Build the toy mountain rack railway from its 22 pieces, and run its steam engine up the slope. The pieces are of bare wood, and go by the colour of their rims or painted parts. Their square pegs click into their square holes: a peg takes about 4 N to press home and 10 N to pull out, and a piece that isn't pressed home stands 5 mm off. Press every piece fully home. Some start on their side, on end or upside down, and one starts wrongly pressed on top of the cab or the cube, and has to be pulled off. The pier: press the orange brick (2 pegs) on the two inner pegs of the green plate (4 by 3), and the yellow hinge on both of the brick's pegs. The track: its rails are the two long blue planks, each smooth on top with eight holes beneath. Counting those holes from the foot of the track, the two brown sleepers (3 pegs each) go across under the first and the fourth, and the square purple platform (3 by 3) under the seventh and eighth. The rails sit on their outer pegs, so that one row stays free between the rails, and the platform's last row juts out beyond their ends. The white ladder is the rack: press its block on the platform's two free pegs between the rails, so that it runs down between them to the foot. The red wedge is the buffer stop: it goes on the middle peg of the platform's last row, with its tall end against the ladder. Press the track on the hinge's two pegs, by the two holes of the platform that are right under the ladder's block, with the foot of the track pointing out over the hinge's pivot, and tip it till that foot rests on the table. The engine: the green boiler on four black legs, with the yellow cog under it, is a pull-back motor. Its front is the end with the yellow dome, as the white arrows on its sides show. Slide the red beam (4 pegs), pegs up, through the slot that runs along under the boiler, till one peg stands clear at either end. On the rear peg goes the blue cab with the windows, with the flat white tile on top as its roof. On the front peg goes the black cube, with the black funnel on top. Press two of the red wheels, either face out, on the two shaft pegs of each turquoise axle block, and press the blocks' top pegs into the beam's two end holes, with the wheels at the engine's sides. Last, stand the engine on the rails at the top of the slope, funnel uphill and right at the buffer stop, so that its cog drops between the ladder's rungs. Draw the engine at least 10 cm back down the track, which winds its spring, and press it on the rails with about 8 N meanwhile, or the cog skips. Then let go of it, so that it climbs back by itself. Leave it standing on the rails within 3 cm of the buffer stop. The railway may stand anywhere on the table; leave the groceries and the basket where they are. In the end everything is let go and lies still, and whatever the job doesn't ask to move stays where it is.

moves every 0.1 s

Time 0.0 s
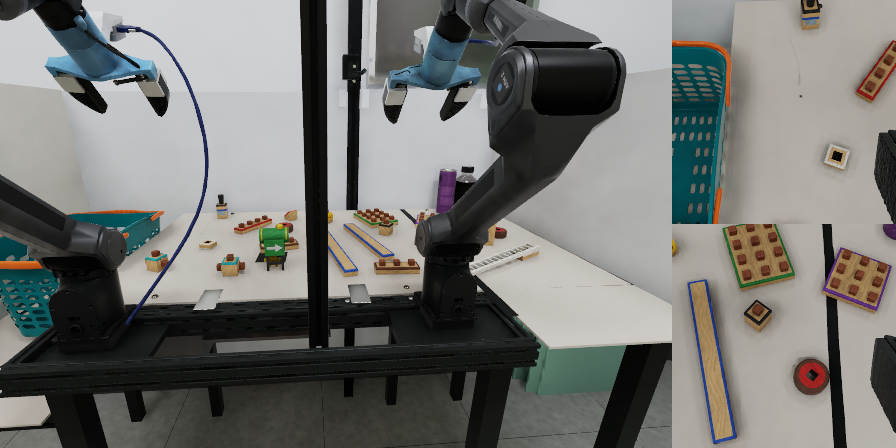C518 R544500431494568573599496511096 L401497420492564576600503508096

R510502504500506501500 L514502506502507500500
R521503508501512501500 L528505512505514499500
R519503508501511501500 L526504512505512499500
R521503511503511501500 L529502514505513499500
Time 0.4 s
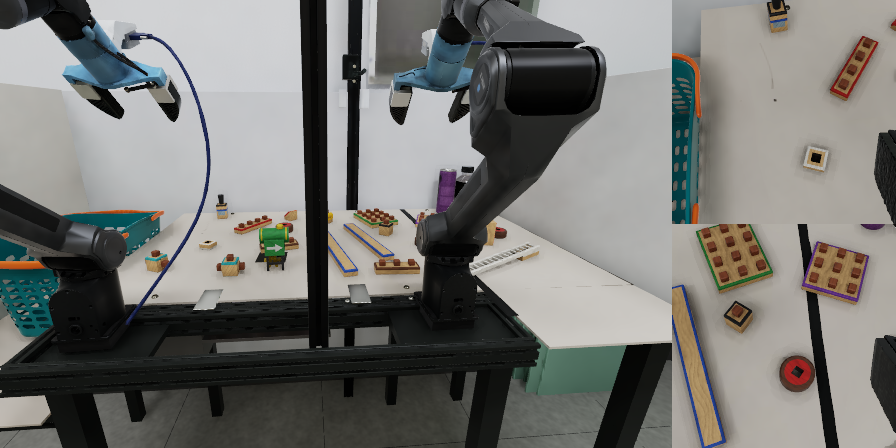C518 R549501432501568574600498501096 L408499423502563578600503496096

R524503513505513501500 L535501516504515498500
R524502513505512500500 L533501516503514498500
R525502513504512500500 L536504517502514498500
R530502512503514500500 L541505517501515498500
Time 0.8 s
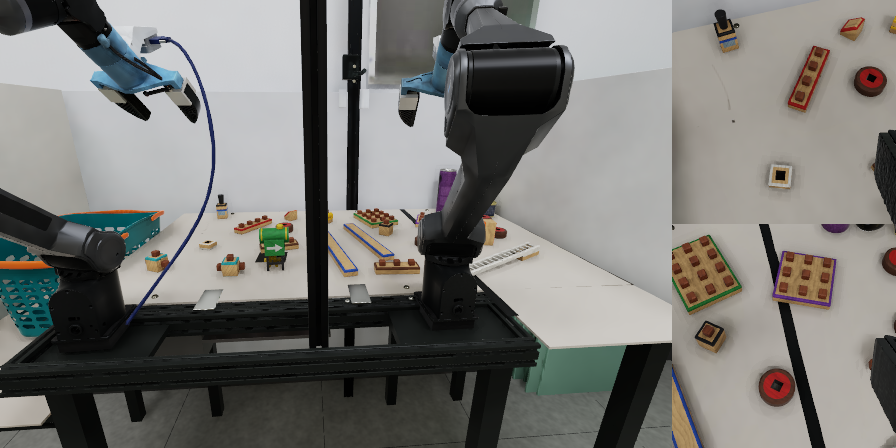C518 R556502435510565575599499488096 L418500427515561578598502480096

R530503512502514500500 L542505517501515498500
R521502510502510500500 L529503513501510498500
R519501508502508500500 L524503511502507498500
R519501507502508500500 L524502509502507498500
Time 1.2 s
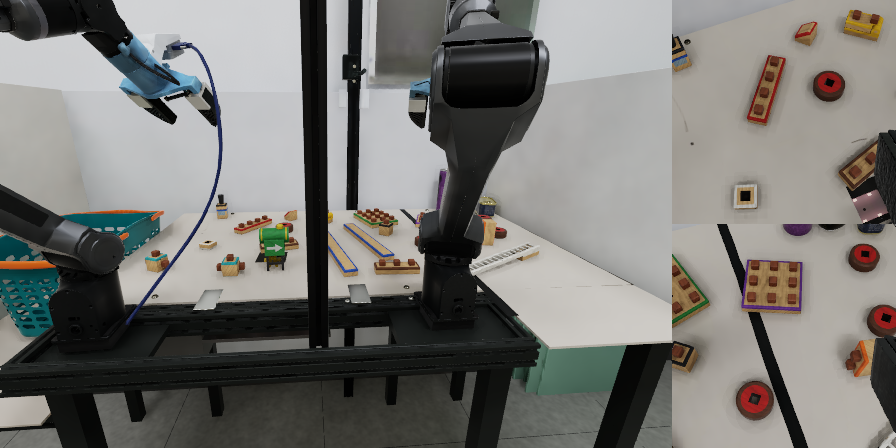C518 R563503437518564575597500476096 L428502431525561576595501468096

R517501507502507500500 L524502508502507498500
R513501507502505500500 L519502508502505498500
R512501506502504500500 L516501507502504498500
R510501506502504500500 L513501507501503499500
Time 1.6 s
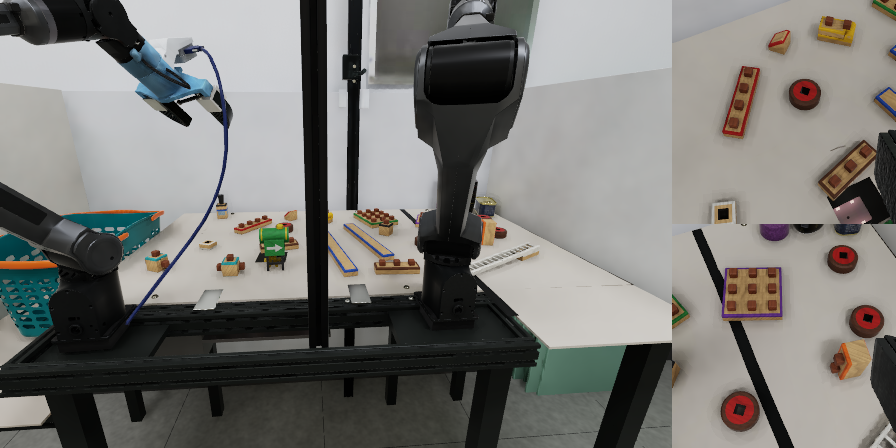C518 R567503438523563574595501470096 L434503433530560574592501462096

R509501505501503499500 L512500506501503499500
R508500505501503499500 L512500505501503499500
R509500505501503499500 L512499505502503498500
R509500505501503499500 L512499505502503498500
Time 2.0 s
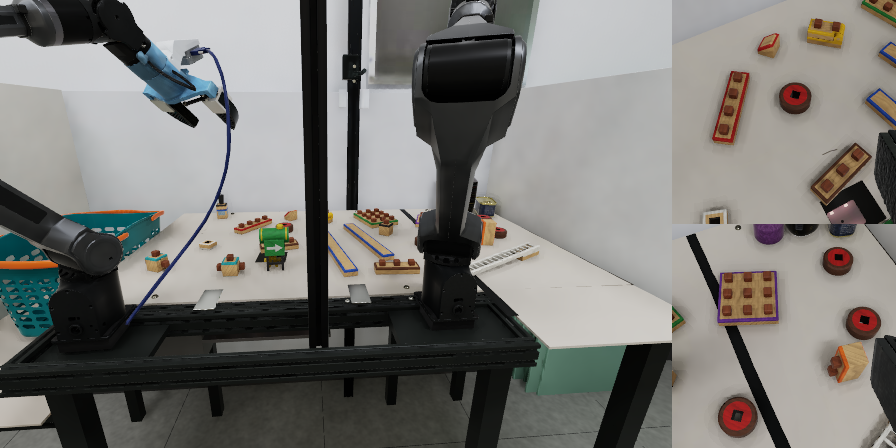C518 R568503439524563574595502468096 L436503433532559574591501460096

R508500504 L509500505
R506500503 L506500503
R505500502 L505500502
R504500503 L504500502
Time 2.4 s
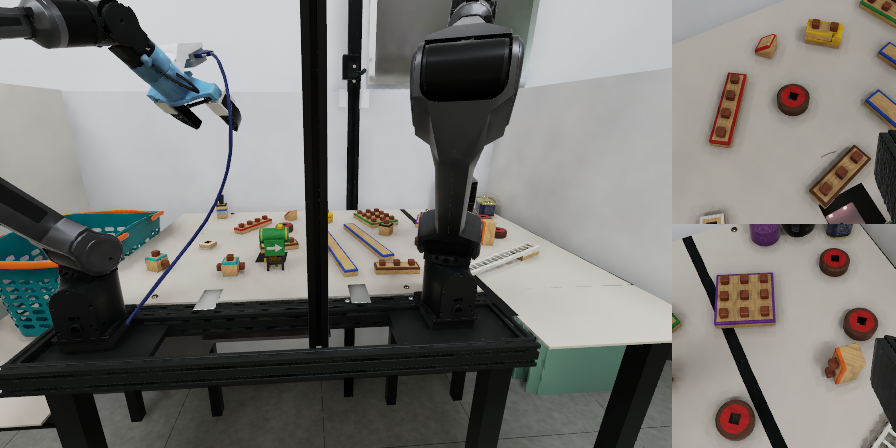C518 R569503440525562574594502467096 L437504435533560573591501459096

R504500503 L504499502
R504500502 L504499502
R503500501 L503499501
L502500501
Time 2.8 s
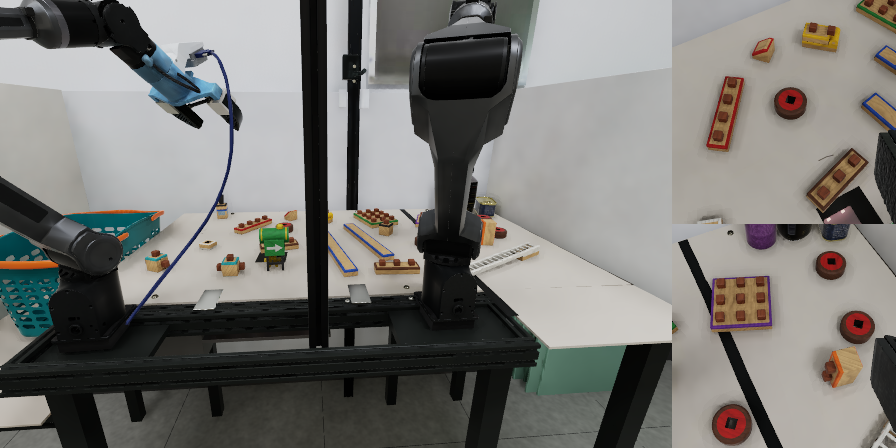C518 R570504440526562574594501466096 L438504435533559574591500458096

hold
hold
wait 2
R506505494496499496500 L504504491494499496500
R513510488491498491500 L508509483489497493500
